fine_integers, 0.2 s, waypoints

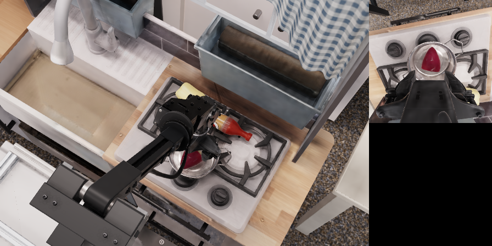R 244 1 95, -1 0 -100, 17 98 0, 47. Camera -5 -130 881, 32 20 -93, 53 -85 0
24404,54,9531,-2724,-31230,-52,4687

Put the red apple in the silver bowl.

24639,91,11435,-2788,-31416,-57,4651
